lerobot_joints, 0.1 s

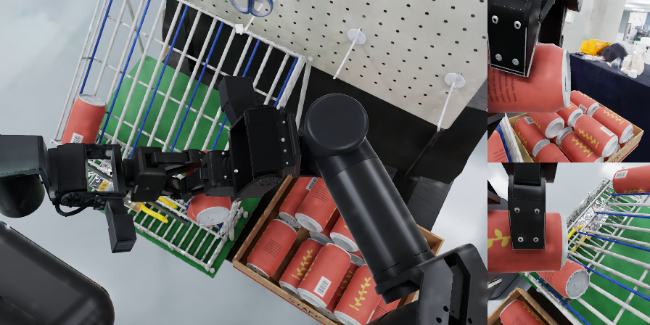R joints -70 -23 75 -80 -155 73 -64, 368 21 320, -17 34 -93, 58 -73 -37, 73. L joints -13 59 -52 -130 -36 11 -15, 395 51 303, 59 -72 -38, -38 16 -91, 64. Camera 140 -177 1111, 35 21 -91, 51 -86 0
{"right_j1.pos": -69.6, "right_j2.pos": -23.0, "right_j3.pos": 75.0, "right_j4.pos": -80.1, "right_j5.pos": -154.7, "right_j6.pos": 72.6, "right_j7.pos": -63.8, "right_grip.pos": 68, "left_j1.pos": -13.3, "left_j2.pos": 58.9, "left_j3.pos": -51.6, "left_j4.pos": -129.5, "left_j5.pos": -35.6, "left_j6.pos": 10.5, "left_j7.pos": -15.4, "left_grip.pos": 60}

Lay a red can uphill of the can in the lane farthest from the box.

{"right_j1.pos": -69.9, "right_j2.pos": -22.9, "right_j3.pos": 75.4, "right_j4.pos": -79.9, "right_j5.pos": -155.0, "right_j6.pos": 72.5, "right_j7.pos": -64.2, "right_grip.pos": 74, "left_j1.pos": -13.3, "left_j2.pos": 58.9, "left_j3.pos": -51.6, "left_j4.pos": -129.5, "left_j5.pos": -35.6, "left_j6.pos": 10.5, "left_j7.pos": -15.4, "left_grip.pos": 22}
